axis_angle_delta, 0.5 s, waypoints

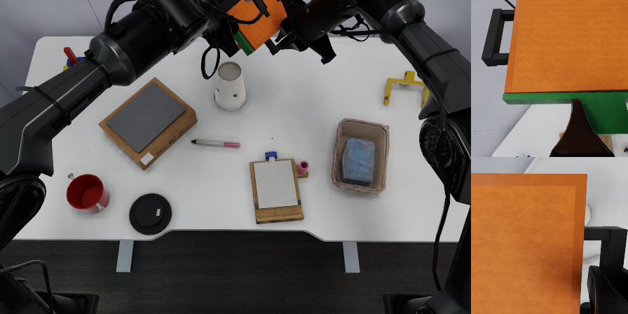R 485 -87 299, 30 38 -87, -60 -63 -48, 11. L 473 40 383, 70 -17 -69, -62 -62 -48, 39. Camera 10 -2 857, 39 2 -92, 1 -100 -1

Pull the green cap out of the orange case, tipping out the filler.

right position: 1.3 -2.0 0.3; rotation: 0.09 -0.42 -0.90 3.4; gripper: 0.0
left position: -1.9 1.8 1.0; rotation: 0.99 0.00 -0.12 1.8; gripper: 0.0
